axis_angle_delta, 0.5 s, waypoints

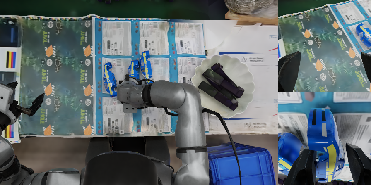R 281 -17 24, 33 -10 -94, 2 99 -10, 38. L 228 279 198, 73 -33 -60, -37 -93 6, 80. Camera 143 3 872, 12 -5 -99, 0 -100 5

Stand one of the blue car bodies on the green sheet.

right position: 0.2 -0.1 1.4; rotation: -0.44 0.43 0.78 0.4; gripper: 0.0
left position: 0.0 0.0 0.0
